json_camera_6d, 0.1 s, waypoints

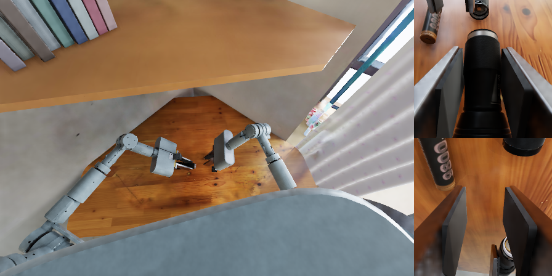R 2 111 866, -51 44 74, -2 85 -52, 27. L -86 128 841, 73 36 57, -2 86 -51, 26. Base. Head -15 60. Camera 856, 3 -51 -86
{"right": {"position": [0.002, 0.111, 0.866], "rotation": [0.857, 0.285, 0.428, -0.021, 0.851, -0.525], "gripper": 0.027}, "left": {"position": [-0.086, 0.128, 0.841], "rotation": [0.679, -0.364, -0.637, -0.024, 0.857, -0.515], "gripper": 0.026}, "base": [0.000, 0.000, 0.000], "head": [-0.269, 1.046]}

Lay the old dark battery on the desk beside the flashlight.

{"right": {"position": [0.031, 0.082, 0.883], "rotation": [0.959, 0.156, 0.235, -0.017, 0.863, -0.504], "gripper": 0.037}, "left": {"position": [-0.083, 0.125, 0.840], "rotation": [0.680, -0.360, -0.638, -0.025, 0.859, -0.511], "gripper": 0.000}, "base": [0.000, 0.000, 0.001], "head": [-0.268, 1.044]}
